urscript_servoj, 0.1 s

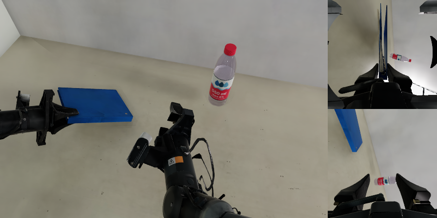R joints 56 105 -49 52 -48 -98, 352 22 190, 90 34 -25, 35 -26 90, 70. L joints 29 105 -36 -90 58 53, 346 292 114, 64 -59 -49, 43 -24 87, 21. Camera 18 -54 691, 58 16 -80, 26 -97 0
servoj([0.9836, 1.8278, -0.8522, 0.8994, -0.8421, -1.7156]) # right
rq_move(76) # right
servoj([0.5144, 1.8393, -0.6307, -1.5679, 1.0038, 0.9234]) # left
rq_move(202) # left

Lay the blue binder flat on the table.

servoj([0.9800, 1.8389, -0.8347, 0.9070, -0.8213, -1.7154]) # right
servoj([0.7670, 1.8044, -0.4742, -1.5489, 1.0795, 1.1458]) # left
rq_move(255) # left
